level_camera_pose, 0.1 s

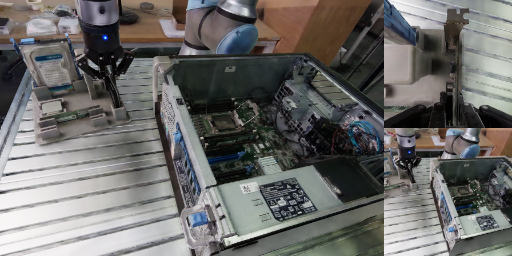R -175 339 463, -4 100 8, 87 -1 49, 16. Camera 415, 9 72 69, 99 -13 0
R456585366496600508587499549016

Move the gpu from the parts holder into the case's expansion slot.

R456578366496600508587500549001
